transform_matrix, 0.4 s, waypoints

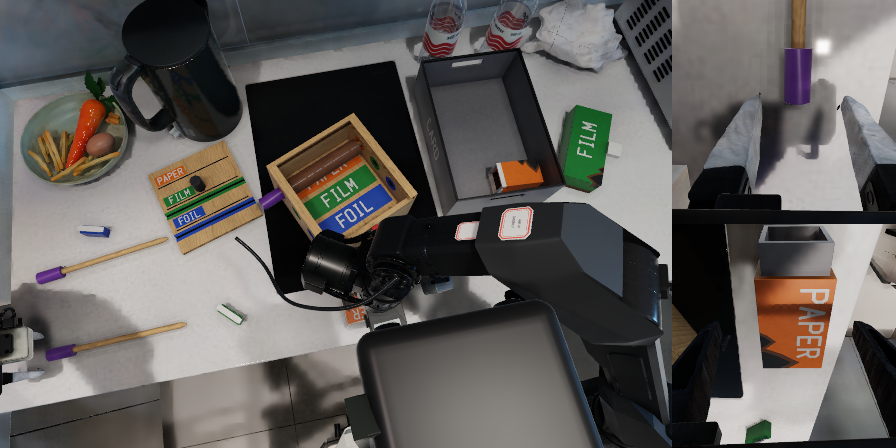R 228 -35 71, 0 0 -100, -100 -1 0, 72. L 276 493 51, -1 -31 -95, -100 2 0, 43. Camera 162 40 743, 29 -7 -96, -24 -97 0
right matrix: 0.008 -1.000 0.000 0.228 -1.000 -0.008 0.004 -0.035 -0.004 0.000 -1.000 0.071; gripper: 0.072
left matrix: -0.015 -1.000 -0.007 0.276 -0.949 0.016 -0.315 0.493 0.315 0.002 -0.949 0.051; gripper: 0.043

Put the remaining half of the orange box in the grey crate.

right matrix: 0.013 -1.000 0.000 0.227 -1.000 -0.013 0.004 -0.034 -0.004 0.000 -1.000 0.024
left matrix: -0.013 -1.000 -0.006 0.276 -0.949 0.014 -0.315 0.493 0.315 0.002 -0.949 0.052; gripper: 0.044
